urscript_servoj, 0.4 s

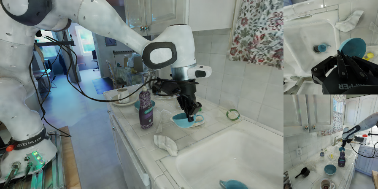R joints -21 24 -12 -102 1 136 -17, 576 -377 157, 8 -15 -99, 26 96 -13, 4. Camera 187 -693 476, 45 80 -39, 85 -52 -8
servoj([-0.3715, 0.4275, -0.2073, -1.7889, 0.0098, 2.3669, -0.2957])
rq_move(243)

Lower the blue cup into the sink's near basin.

servoj([-0.6084, 0.7444, -0.1274, -1.4251, 0.0392, 2.3099, -0.8508])
rq_move(255)
